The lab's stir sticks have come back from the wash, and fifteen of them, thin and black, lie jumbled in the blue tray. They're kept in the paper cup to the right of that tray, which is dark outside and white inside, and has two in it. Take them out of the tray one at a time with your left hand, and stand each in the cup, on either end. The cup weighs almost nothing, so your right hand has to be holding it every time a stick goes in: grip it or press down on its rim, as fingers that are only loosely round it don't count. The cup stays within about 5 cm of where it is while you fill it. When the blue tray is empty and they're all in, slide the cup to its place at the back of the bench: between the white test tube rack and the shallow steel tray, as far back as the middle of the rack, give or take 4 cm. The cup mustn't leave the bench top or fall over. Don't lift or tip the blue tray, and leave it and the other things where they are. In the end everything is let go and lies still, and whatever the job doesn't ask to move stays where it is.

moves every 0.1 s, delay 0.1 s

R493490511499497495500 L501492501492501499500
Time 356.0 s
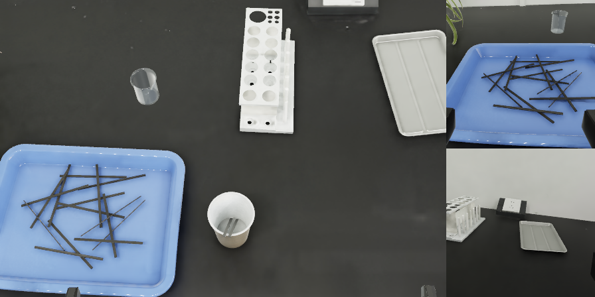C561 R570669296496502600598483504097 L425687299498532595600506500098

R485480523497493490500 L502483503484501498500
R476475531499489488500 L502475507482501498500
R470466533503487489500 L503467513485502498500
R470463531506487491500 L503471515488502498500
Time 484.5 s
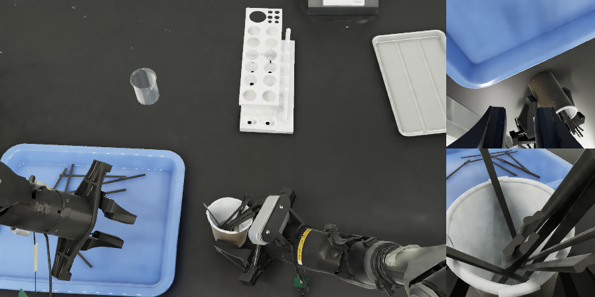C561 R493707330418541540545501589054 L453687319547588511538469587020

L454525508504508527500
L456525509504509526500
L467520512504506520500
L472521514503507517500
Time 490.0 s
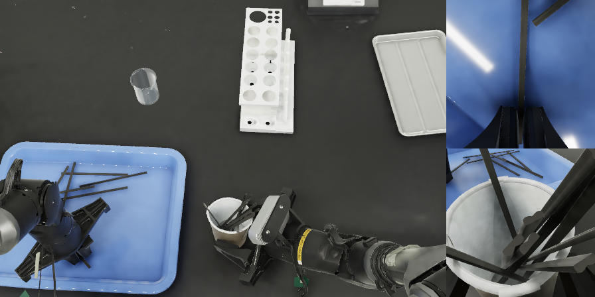C561 R493707330418541540545501589054 L431714320501600500571499570003

L497472500
L497469500
L497475500
L498483499
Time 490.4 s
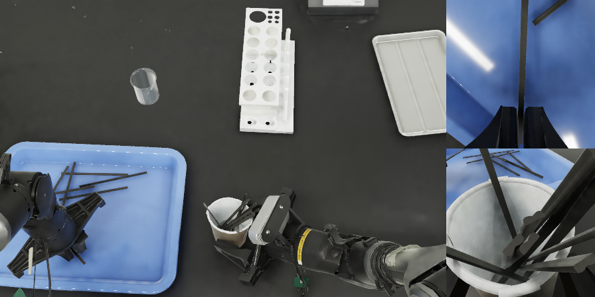C561 R493707330418541540545501589054 L430708320501600501571499571003

L498489499
L498491500
L498492500
L498492500
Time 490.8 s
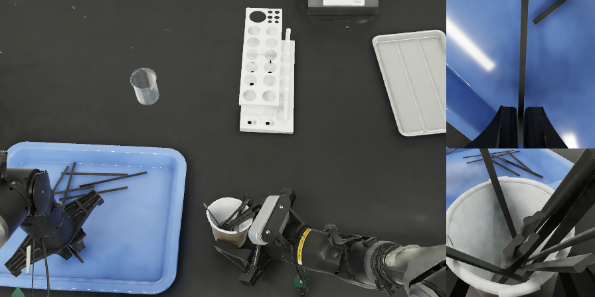C561 R493707330418541540545501589054 L430707320501600500571499571003

L499493500
L499496500
L500498500
hold
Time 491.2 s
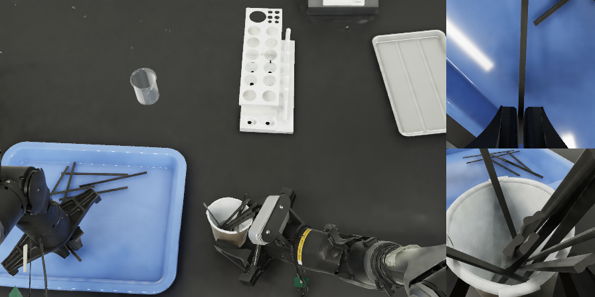C561 R493707330418541540545501589054 L430705320501600501570499571003

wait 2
L514493501502497495500
L527486502504495490500
L531483502504494489500
L540479503505493485500
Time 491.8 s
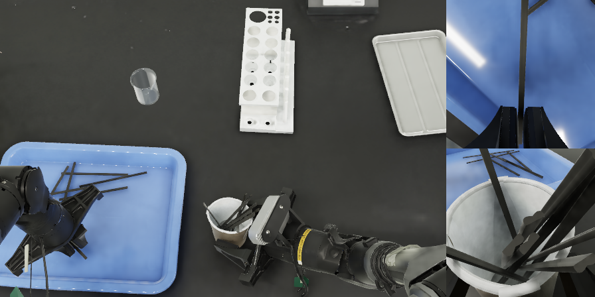C561 R493707330418541540545501589054 L435702320509600504567491573003

L547475503505491482500
L552471503505490479500
L553468503504489478500
L553467504503489477500
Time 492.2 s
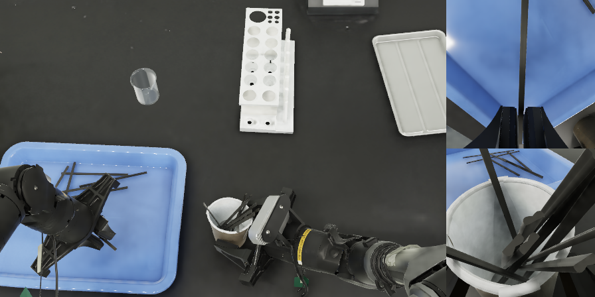C561 R493707330418541540545501589054 L450693321527596511557475578003

L553466504501490476500
L552465505500490476500
L551464505499490475500
L550463505498490475500
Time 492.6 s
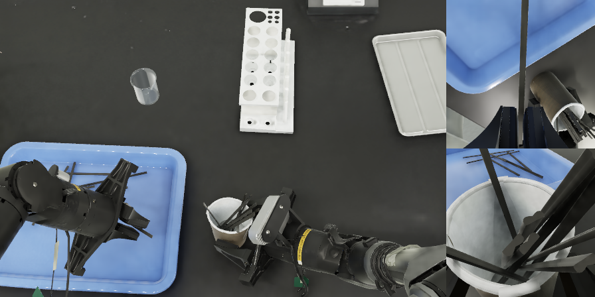C561 R493707330418541540545501589054 L463684321545588515544464582003

L549462505496491474500
L548462505495491474500
L548461505493492473500
L547462506491492473500
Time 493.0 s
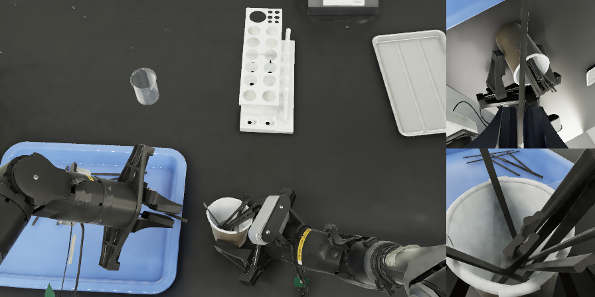C561 R493707330418541540545501589054 L476674322563576516528458586003

L546464507490493473500
L545467508487493474500
L545469508486494474500
L544472509484495475500
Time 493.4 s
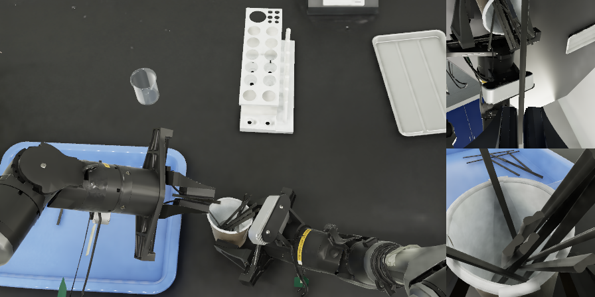C561 R493707330418541540545501589054 L490663324580558514511462592003

L543475510482495475500
L540485512480495477500
L536492513478494479500
L525502515477492482500
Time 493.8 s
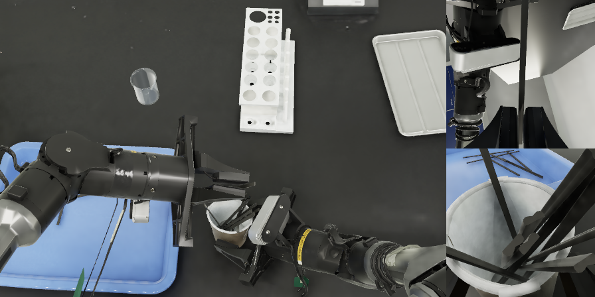C561 R493707330418541540545501589054 L502662327589545509501478598003

L514508517476490484500
L504517512483492487500
L498525506488494490500
L495526502493496492500
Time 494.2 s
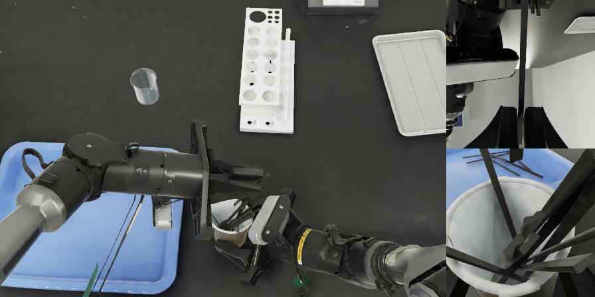C561 R493707330418541540545501589054 L504668331591540508493496600003

L495522501496498493500
L496516500497498493500
L497511499497499493500
L499506498497499493500
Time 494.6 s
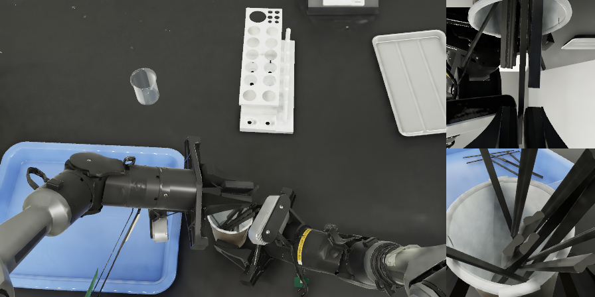C561 R493707330418541540545501589054 L501680331591540509491498600003

L500500498497499493500
L501498497497499492500
L501497497497499492500
L502497496497500492500
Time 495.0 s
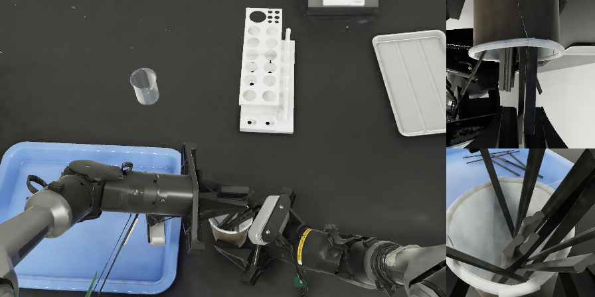C561 R493707330418541540545501589054 L500684331591540510490498599003

L502496496497500493500
L502496495497500492500
L502495495497500492500
L503493496497500492500
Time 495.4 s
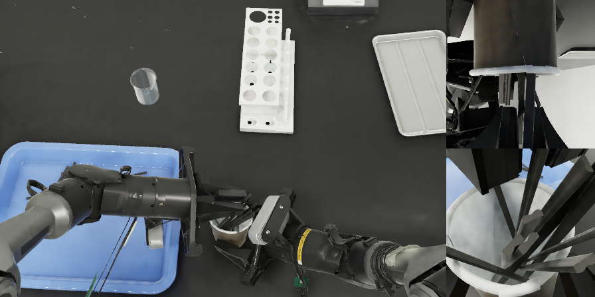C561 R493707330418541540545501589054 L499686331591541510490497599003

L504490496497500492500
L505488496497500492500
L505487495497500492500
L505488495496500492500
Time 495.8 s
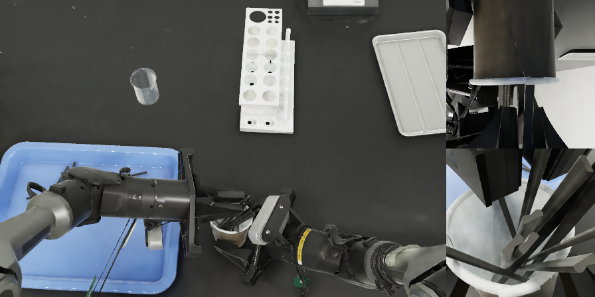C561 R493707330418541540545501589054 L498687331591541510490497599003

L505488495496500492500
L504489496497501493500
L502492497498501495500
L501496498
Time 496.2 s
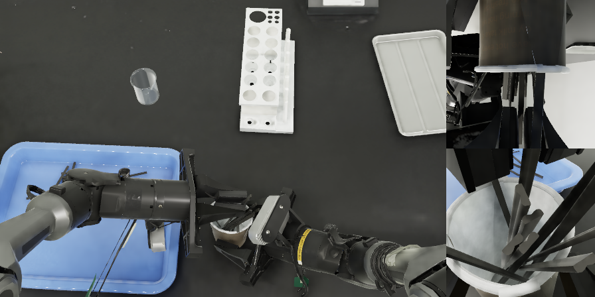C561 R493707330418541540545501589054 L499685331593536509490500600003

hold
hold
hold
hold
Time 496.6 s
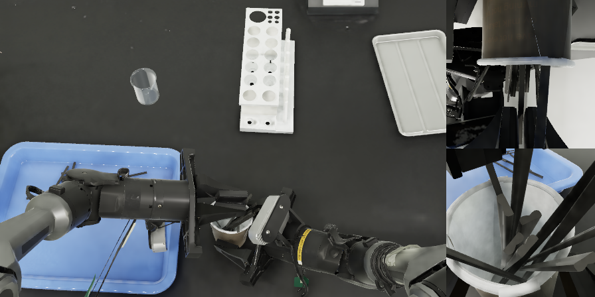C561 R493707330418541540545501589054 L500684330594534509490501600003

hold
hold
hold
hold
L500500500500500501514
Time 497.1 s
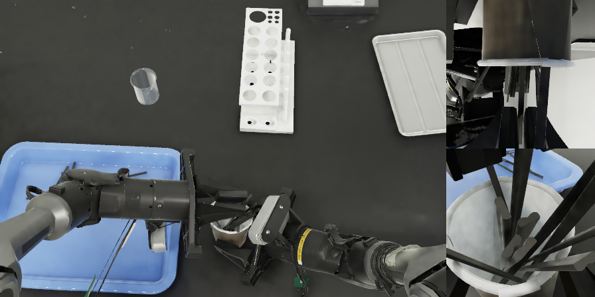C561 R493707330418541540545501589054 L500684330594534509490501600003

L500500500500500501509
hold
hold
hold
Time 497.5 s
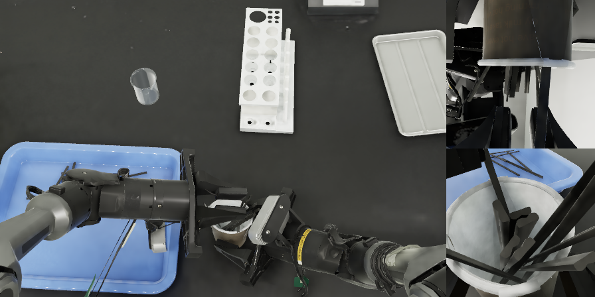C561 R493707330418541540545501589054 L500684330594534509490502599013

hold
hold
L496497501502500501500
L491493501503500502500
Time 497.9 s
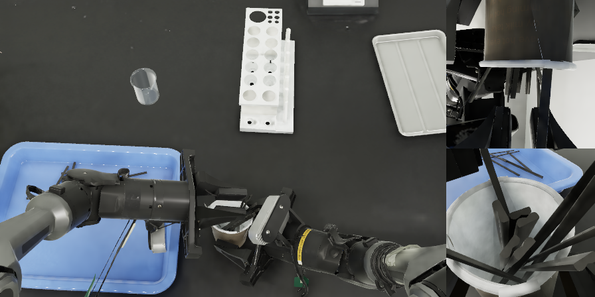C561 R493707330418541540545501589054 L499685330593535508491502600013

L481490502504499504500
L474488502504499506500
L465491504504498509500
L459494505504497511500
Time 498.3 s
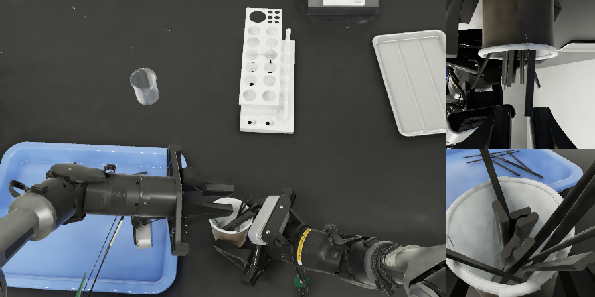C561 R493707330418541540545501589054 L493682331592539510490498599013

L460495506504497511500
L459497507503497512508
L458499508502497513508
L456500509502497514500
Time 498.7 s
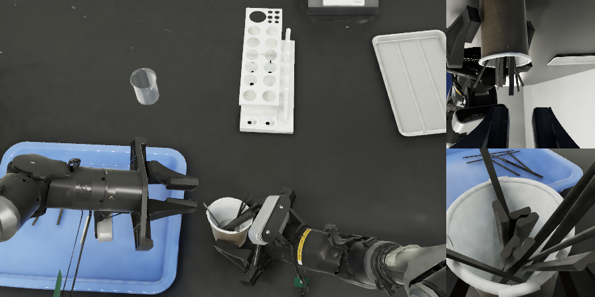C561 R493707330418541540545501589054 L478681333585551514488492599019

L468500508502497510500
L468502509502497511500
L464503510501496513500
L457504512501495515500
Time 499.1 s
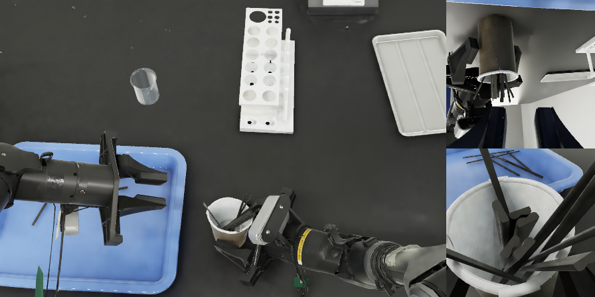C561 R493707330418541540545501589054 L468681334578560516488490599020

L453506513501495517500
L453507513500495517500
L455507513500495517500
L454509513499495517500
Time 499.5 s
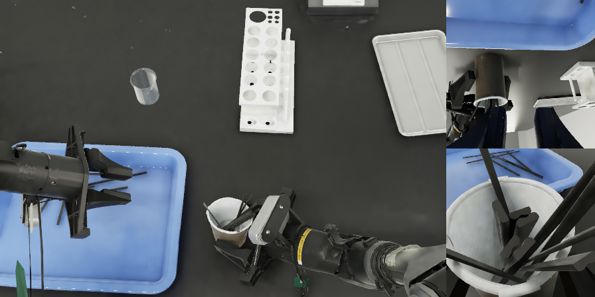C561 R493707330418541540545501589054 L455682336567572518487488598020

L453511513499494518500
L456512514499495517500
L455515514498495518500
L453517515497495519500
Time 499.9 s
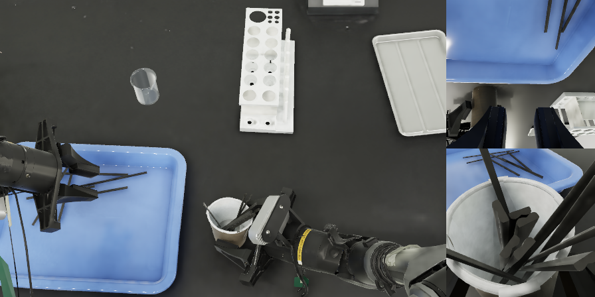C561 R493707330418541540545501589054 L440685339551584517486489598020

L455516514497495518500
L454517515497495518500
L452518515497496519500
L455517515498496518500
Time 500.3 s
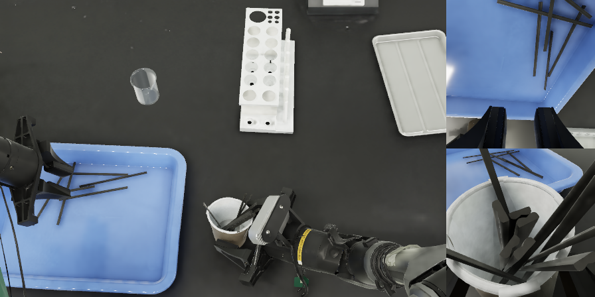C561 R493707330418541540545501589054 L429688341537592514484492598020

L455518514497497519500
L457518514497497518500
L459518514498498517500
L467513512500499514500
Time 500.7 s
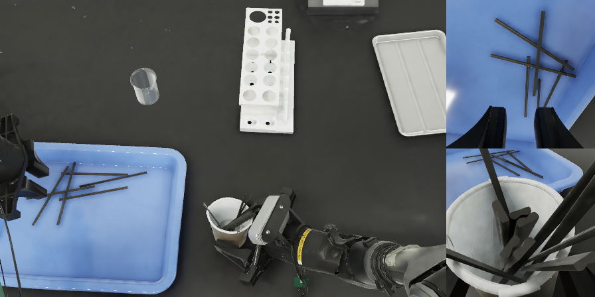C561 R493707330418541540545501589054 L417694343520598507482497598020

L472513511500500513500
L475513511500501512500
L477513512500501512500
L479511511501502511500
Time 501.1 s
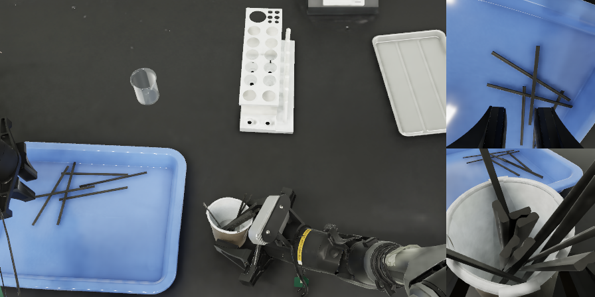C561 R493707330418541540545501589054 L412698343513599502481500598020

L481509511501502510500
L483507511502503509500
L484507511502503509500
L485507511501503510500
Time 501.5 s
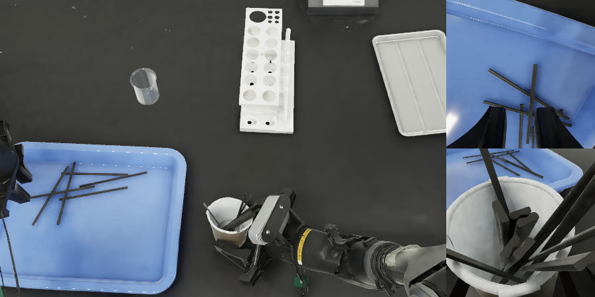C561 R493707330418541540545501589054 L409701344509600499481502598020

L486506511502503509500
L487504510503503508500
L489501509503503507500
L489500509504503506500
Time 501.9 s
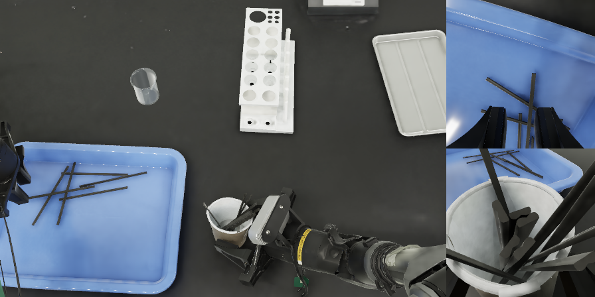C561 R493707330418541540545501589054 L408703344506600497481504598020

L490500510504503506500
L490500509504503506500
L492500509504503505500
L494500507503502504500
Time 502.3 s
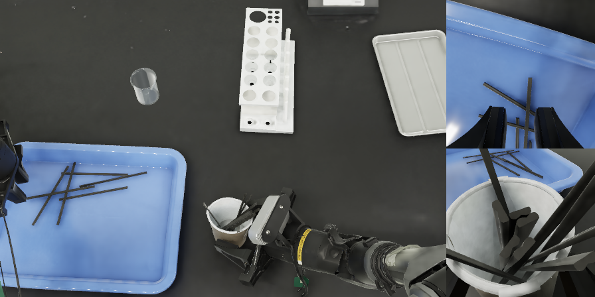C561 R493707330418541540545501589054 L407703345503600498482502598020

L497500505502501502500
L499500503
hold
hold
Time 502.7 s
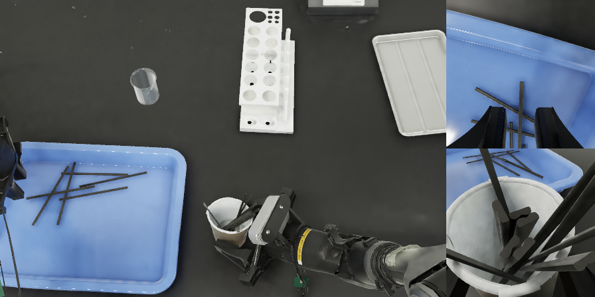C561 R493707330418541540545501589054 L406703346501600500483500599020

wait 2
L499514500
L498530501500501500500
L498531499
L499530497
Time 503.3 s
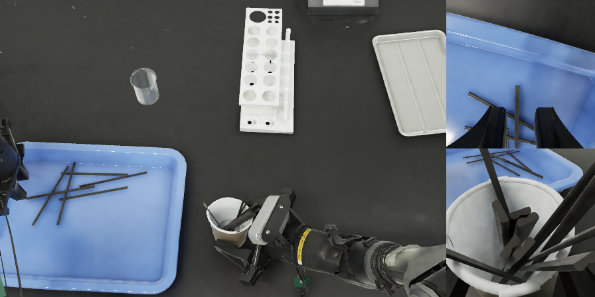C561 R493707330418541540545501589054 L406707348500600501483499599020

L499526495
L499521496
L499517495
L499510495499501500495
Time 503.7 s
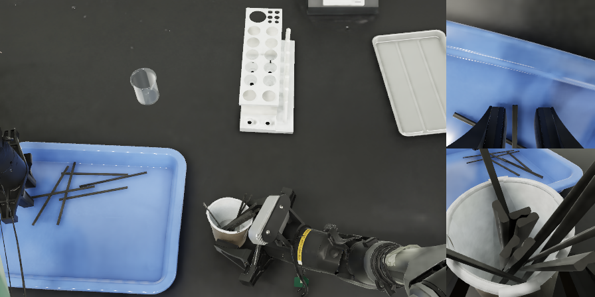C561 R493707330418541540545501589054 L406716348500600501484499599020

L499505495499501500495
L499503495499500500495
L499503495499500499495
L500503495499500499495
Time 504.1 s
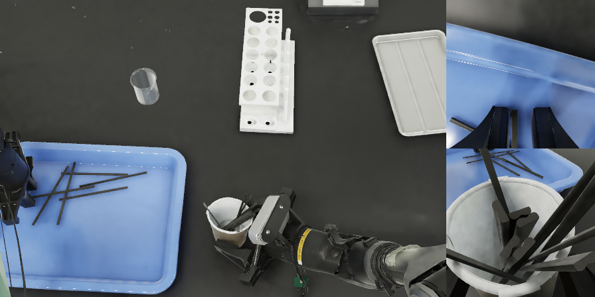C561 R493707330418541540545501589054 L405716348500600502484499599014

L499503495499500500495
L500503496499500500495
L500503496499500499495
L500503497
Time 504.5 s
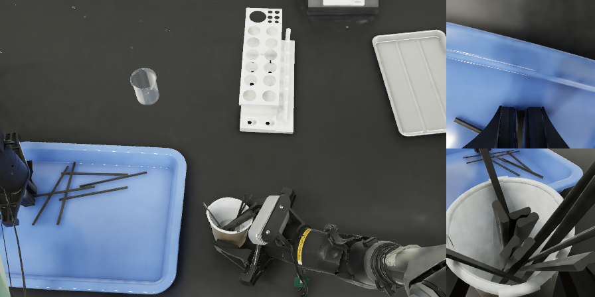C561 R493707330418541540545501589054 L406716347500600501484499599004

L500502498
L500502498
L500502498
L500497499499499500509
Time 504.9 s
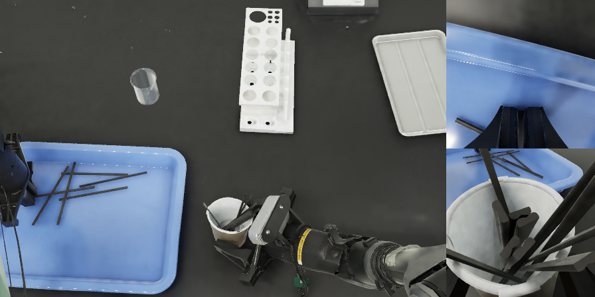C561 R493707330418541540545501589054 L406716347501600501485499599003

L500491499
L500483499
L500475500
L500465501
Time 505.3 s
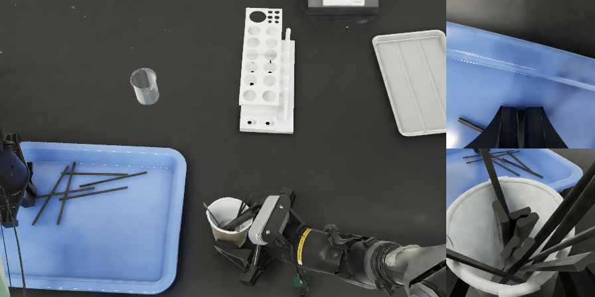C561 R493707330418541540545501589054 L406715345501600498485502599003

L499456505
L499464505
L499475504
L499484503
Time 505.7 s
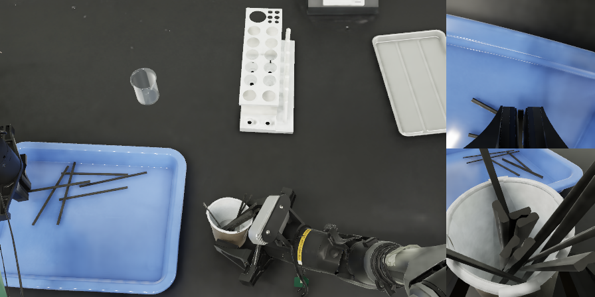C561 R493707330418541540545501589054 L406708346501600499485502599003

L499486504
L499486504
L499488504
L499492502
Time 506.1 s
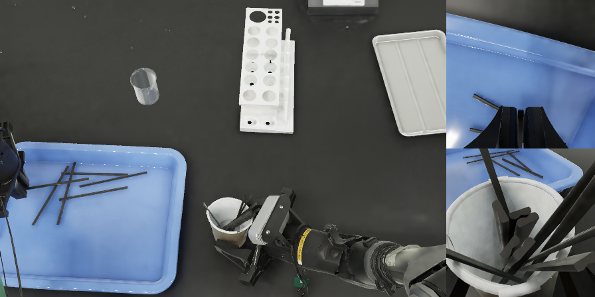C561 R493707330418541540545501589054 L406705347501600500485500599003

L499497501
hold
hold
hold
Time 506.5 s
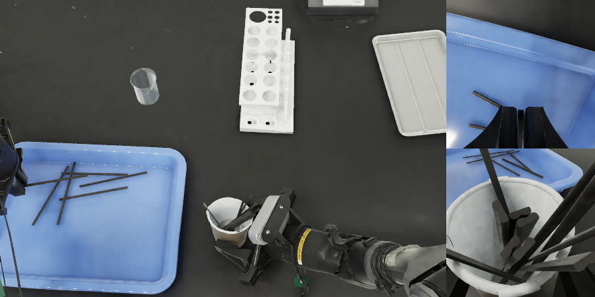C561 R493707330418541540545501589054 L405705347501600500484500599003

L506495505505507502500
L512490509509513504500
L518487513512518506500
L522487515513521507500
L523487515513522507500
